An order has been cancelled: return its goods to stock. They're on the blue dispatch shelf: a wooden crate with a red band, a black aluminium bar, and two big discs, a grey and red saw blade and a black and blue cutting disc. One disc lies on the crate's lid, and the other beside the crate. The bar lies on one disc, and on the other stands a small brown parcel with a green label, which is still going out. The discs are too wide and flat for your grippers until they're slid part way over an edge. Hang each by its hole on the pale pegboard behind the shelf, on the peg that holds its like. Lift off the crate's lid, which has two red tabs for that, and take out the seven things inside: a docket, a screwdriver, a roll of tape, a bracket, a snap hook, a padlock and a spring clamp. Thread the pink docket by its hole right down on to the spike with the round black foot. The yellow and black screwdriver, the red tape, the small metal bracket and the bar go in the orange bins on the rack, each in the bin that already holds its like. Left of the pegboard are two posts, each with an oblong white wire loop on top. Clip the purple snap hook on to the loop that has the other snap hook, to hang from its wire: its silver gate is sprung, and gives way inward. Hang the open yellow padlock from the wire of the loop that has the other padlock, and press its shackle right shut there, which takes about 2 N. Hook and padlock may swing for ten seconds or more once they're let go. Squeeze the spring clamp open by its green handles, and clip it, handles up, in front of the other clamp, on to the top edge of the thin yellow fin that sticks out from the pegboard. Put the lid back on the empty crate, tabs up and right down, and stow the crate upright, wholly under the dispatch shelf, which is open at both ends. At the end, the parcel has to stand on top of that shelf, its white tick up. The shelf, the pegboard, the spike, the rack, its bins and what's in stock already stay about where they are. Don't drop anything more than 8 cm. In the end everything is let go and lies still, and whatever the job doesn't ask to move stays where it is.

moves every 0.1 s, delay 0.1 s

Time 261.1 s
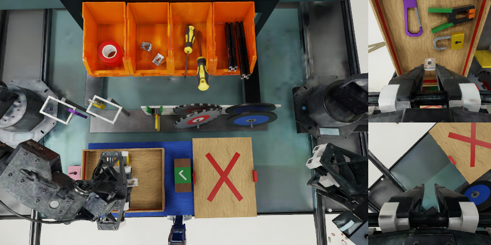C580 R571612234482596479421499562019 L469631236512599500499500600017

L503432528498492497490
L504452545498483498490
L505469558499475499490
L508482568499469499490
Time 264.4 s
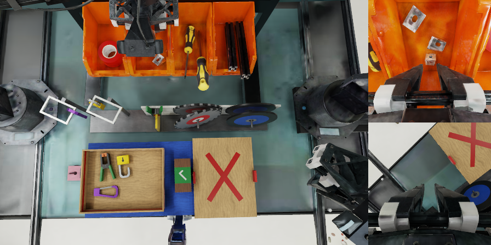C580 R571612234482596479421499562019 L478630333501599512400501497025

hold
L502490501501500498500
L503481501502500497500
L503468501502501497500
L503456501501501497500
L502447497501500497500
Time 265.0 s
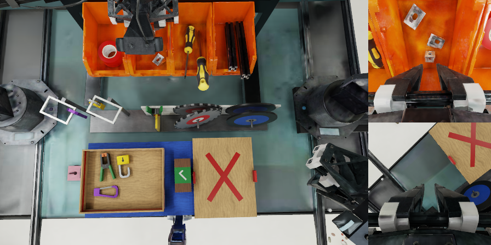C580 R571612234482596479421499562019 L478624333500599512400500497025

L500442494501500497500
L495451472
L490461451500500498500
L488473434500499498500
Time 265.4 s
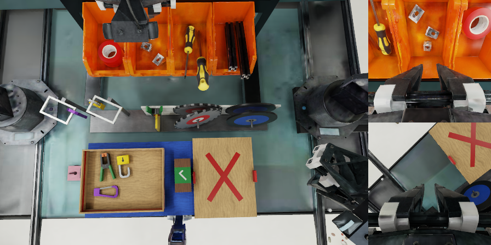C580 R571612234482596479421499562019 L476609326501599513400501495025

L484482427
L483491426500499500500
L483496426
L483504428500499500500
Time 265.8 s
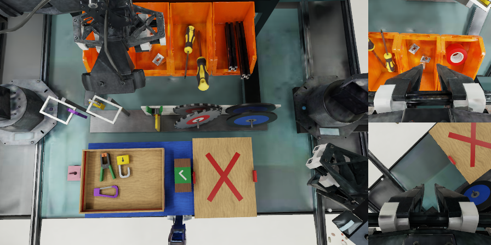C580 R571612234482596479421499562019 L472606303500599512400501492025

L483509429501499499500
L483516431501499499500
L484520431501499499500
L485527433501499500500
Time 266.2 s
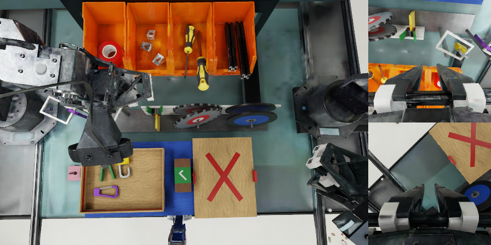C580 R571612234482596479421499562019 L466611278499599513401501488025

L486533434502499500500
L487539441
L489541446502500501500
L493536466
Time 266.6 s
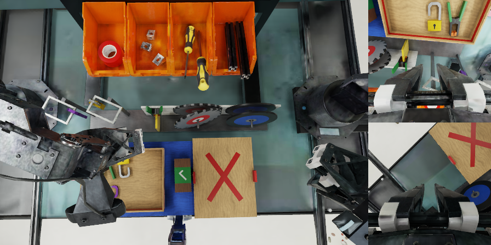C580 R571612234482596479421499562019 L461623253499599514401501485025

L497531482
L499522495
L501516499
L501509500
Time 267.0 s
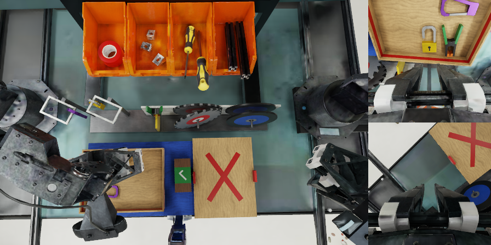C580 R571612234482596479421499562019 L461631249499599515401501486025

L501506500
L500504500
L500504500
L500503500
L500503500
